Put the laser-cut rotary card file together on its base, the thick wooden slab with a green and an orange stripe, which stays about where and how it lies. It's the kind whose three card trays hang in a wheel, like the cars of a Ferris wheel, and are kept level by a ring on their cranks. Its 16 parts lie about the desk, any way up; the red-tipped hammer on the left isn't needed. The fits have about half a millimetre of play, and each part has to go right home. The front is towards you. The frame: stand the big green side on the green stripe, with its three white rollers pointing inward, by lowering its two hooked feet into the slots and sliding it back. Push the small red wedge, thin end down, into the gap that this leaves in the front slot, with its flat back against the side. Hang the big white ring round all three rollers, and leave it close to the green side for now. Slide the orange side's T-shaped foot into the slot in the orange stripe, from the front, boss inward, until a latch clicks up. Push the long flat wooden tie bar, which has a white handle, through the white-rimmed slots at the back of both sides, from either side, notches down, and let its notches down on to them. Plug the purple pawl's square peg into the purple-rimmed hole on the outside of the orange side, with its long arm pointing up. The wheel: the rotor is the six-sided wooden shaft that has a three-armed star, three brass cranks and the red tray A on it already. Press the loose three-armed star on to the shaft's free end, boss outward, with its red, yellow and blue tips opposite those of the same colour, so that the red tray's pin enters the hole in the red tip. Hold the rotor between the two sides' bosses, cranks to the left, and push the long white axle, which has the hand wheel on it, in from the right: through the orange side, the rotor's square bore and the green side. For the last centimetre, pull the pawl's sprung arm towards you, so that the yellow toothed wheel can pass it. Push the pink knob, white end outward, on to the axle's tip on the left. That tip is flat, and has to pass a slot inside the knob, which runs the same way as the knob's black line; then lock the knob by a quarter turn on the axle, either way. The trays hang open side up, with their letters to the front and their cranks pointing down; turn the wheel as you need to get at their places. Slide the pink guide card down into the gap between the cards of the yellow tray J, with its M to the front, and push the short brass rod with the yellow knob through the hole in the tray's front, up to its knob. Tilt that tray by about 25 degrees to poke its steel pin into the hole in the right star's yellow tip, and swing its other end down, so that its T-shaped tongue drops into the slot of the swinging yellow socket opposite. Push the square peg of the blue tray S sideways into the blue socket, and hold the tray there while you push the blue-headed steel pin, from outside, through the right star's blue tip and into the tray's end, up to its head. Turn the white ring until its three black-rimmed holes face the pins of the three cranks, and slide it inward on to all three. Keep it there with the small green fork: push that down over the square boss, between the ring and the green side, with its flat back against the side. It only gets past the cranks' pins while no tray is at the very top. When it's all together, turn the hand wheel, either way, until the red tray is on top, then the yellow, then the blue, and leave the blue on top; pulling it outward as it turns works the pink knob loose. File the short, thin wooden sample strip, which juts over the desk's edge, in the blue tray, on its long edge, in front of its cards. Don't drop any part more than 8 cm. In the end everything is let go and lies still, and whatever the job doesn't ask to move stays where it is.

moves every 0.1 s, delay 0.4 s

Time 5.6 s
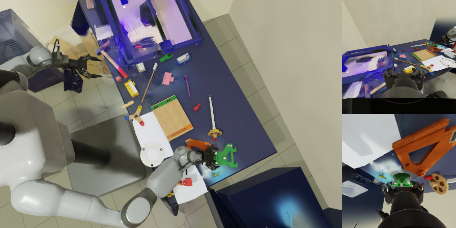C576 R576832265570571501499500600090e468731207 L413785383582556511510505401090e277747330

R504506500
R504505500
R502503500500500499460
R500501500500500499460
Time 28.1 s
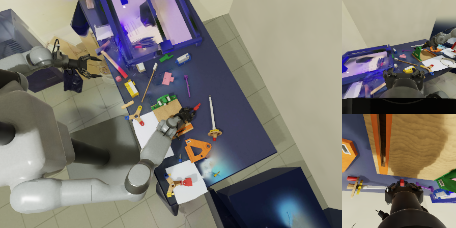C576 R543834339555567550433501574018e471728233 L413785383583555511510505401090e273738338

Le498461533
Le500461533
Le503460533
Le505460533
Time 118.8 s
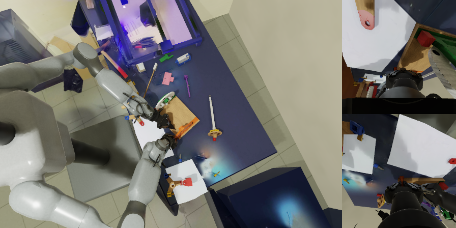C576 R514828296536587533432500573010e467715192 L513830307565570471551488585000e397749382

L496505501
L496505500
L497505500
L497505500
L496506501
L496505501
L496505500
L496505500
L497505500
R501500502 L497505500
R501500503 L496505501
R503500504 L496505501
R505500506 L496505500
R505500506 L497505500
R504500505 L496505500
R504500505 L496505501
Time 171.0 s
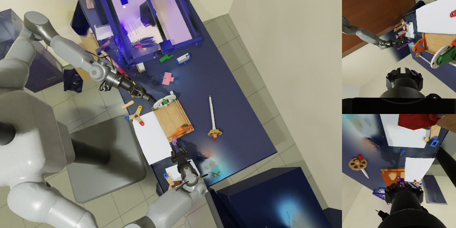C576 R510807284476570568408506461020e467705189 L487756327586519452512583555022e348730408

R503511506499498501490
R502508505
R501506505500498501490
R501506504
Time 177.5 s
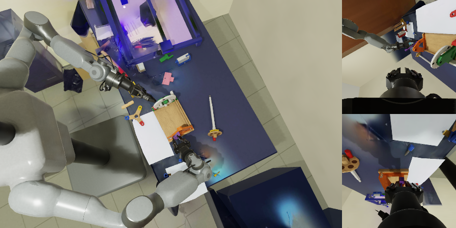C576 R511817295467571562412500453027e472714207 L487756327586519452512583555022e348730408

hold
hold
hold
hold
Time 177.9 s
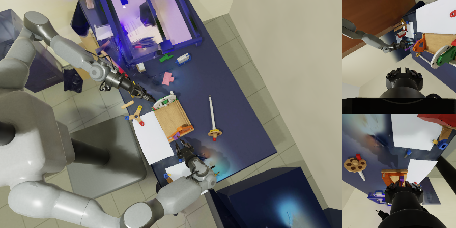C576 R514810288468572562411500454027e472710203 L487756327586519452512583555022e348730408

R489481492496502494515
R478462483491504489515
R470444479491504486511
R469444480492504486500
R464460488496503488500
R465474496499502488500
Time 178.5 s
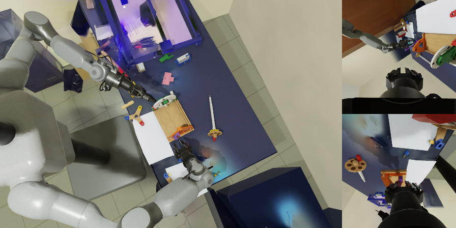C576 R512808286473577558410502456035e469705196 L487756327586519452512583555022e348730408

R462485498500502489500
R475489500501501494500
R475500504503500496500
R475509508504501493500
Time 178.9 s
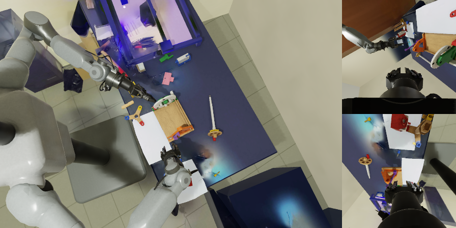C576 R500791280492586551409515461042e458689175 L487756327586519452512583555022e348730408

R462514510505499494500
R471510506503499497500
R474511506504500497500
R473513511505500494500
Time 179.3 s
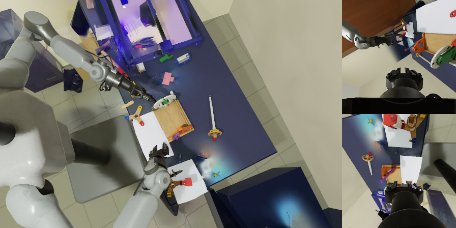C576 R490788281503585553411526463042e450690166 L487756327586519452512583555022e348730408

R462518511505499495500
R472513507504499497500
R473514507504500498500
R473515511505502496500
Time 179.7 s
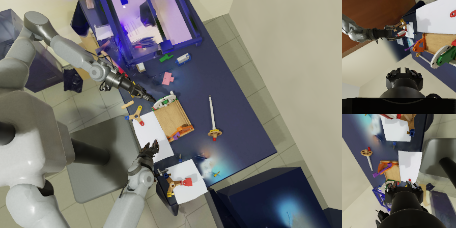C576 R480792286510580559413536465042e446694162 L487756327586519452512583555022e348730408

R463520513505501496500
R471515509503500498500e511502510
R475517512502503503500e520503519
R481518521504506504500
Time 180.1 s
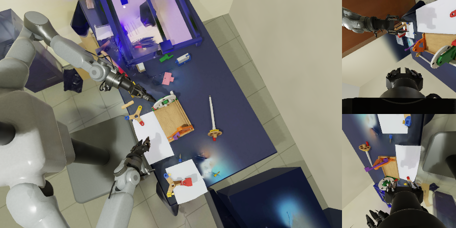C576 R470797290516575564416545469042e445697161 L487756327586519452512583555022e348730408

R474522525505506504500
R478525526504509508500
R483526528503511512500
R491516521502507507500
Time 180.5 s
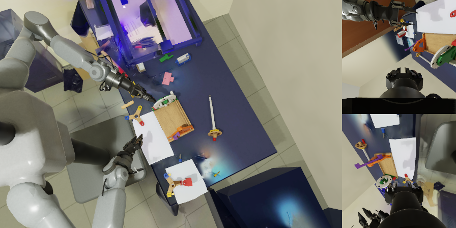C576 R461803297522570568415548479042e452701167 L487756327586519452512583555022e348730408

R492515522503507508500
R496518525503512512500
R497521530503513513500
R495519532504513513500
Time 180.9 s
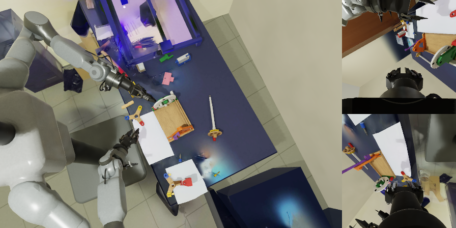C576 R456810305524569569409540492042e460709178 L487756327586519452512583555022e348730408

R495518529504512512500
R495516525503510510500
R497513520502508508500
R498507512501504505500
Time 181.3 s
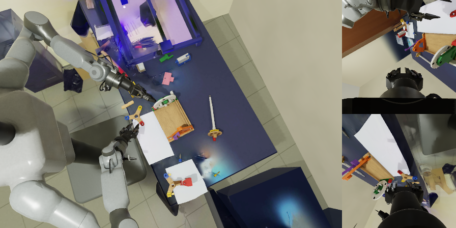C576 R455817315525569568404524511042e464719187 L487756327586519452512583555022e348730408

R499506510501503504500
R500506510501504504500
R499506510501504504500
R499505508501504503500
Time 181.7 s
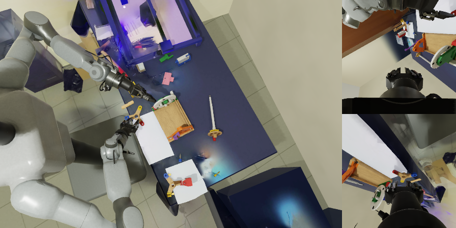C576 R454822323525570567404511524042e465728195 L487756327586519452512583555022e348730408

R500505507501503503500
R499505507501502503500
R500504506501503502500
R499504506501503502500
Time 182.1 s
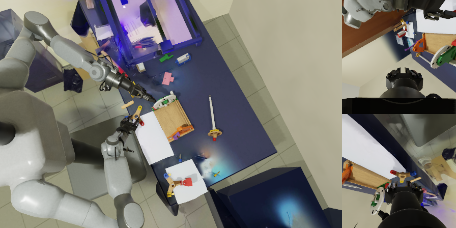C576 R454824326525571566405505530042e465731198 L487756327586519452512583555022e348730408

R498503505
R500502503
hold
hold
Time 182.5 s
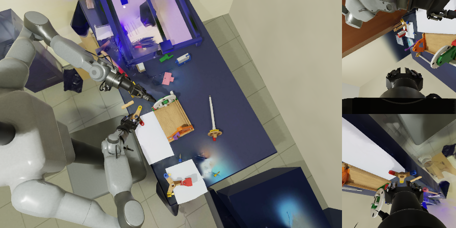C576 R454826329525571566406502534042e465733199 L487756327586519452512583555022e348730408

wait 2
R503506506500501501500
R504510510
R504510511
R502509509
R501506506
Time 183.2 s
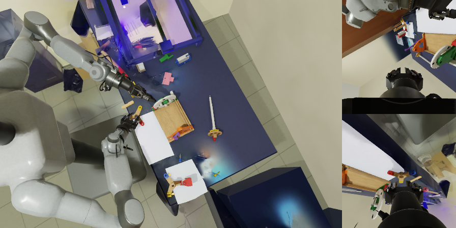C576 R454827330525571566406500535042e465734201 L487756327586519452512583555022e348730408

R501505504
R501504505
R502505505
R501504505
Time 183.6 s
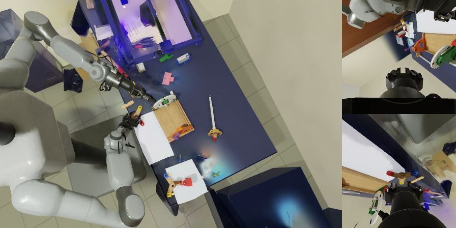C576 R456831333525571566407500536042e465737205 L487756327586519452512583555022e348730408

R501505504
R501504505
R500503503500500500460
R500501501500500500460
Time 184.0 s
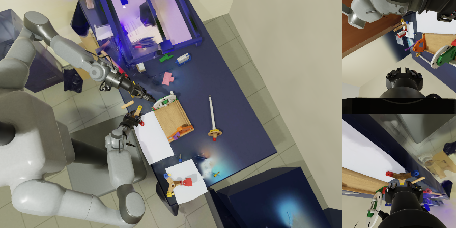C576 R456832335525571566406500535042e465737206 L487756327586519452512583555022e348730408

R500500500500500500470
R500500500500500500475
R500500500500500500475
R500500500500500500475
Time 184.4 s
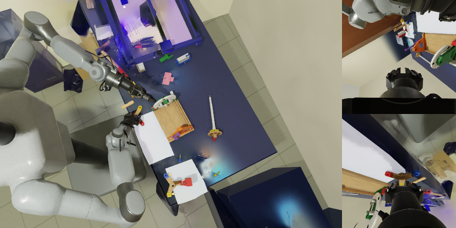C576 R456834336525571566406500535026e465738207 L487756327586519452512583555022e348730408

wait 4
R500485500501500502490
R500470500502500503490
R503474501
R504477501507499505490
R502476499511499511490
R509473496512500512490
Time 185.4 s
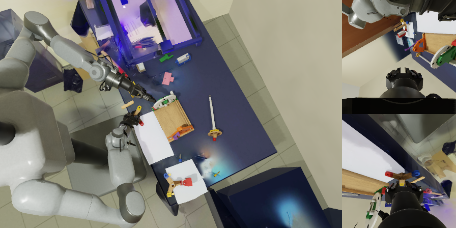C576 R456831336524571566407498536026e465737206 L487756327586519452512583555022e348730408

R510475496512500512490
R510477496512500512490
R511478496512500512490
R509479496512500512490
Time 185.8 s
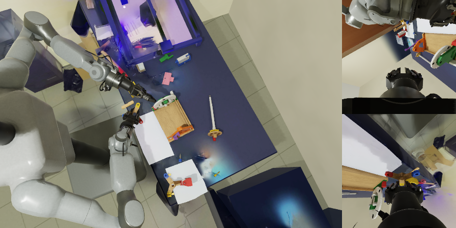C576 R455820337514565575407483532026e464733199 L487756327586519452512583555022e348730408

R509480496512501512490
R508480496512501512490
R507480496512500512490
R506480497512500512490
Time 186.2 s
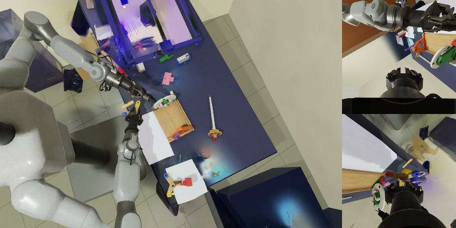C576 R457809337500549587413458524026e461730189 L487756327586519452512583555022e348730408

R507480497512500512490
R506479498512499513490
R507480498512500513490
R506483498511500511490 L487507503498502498532
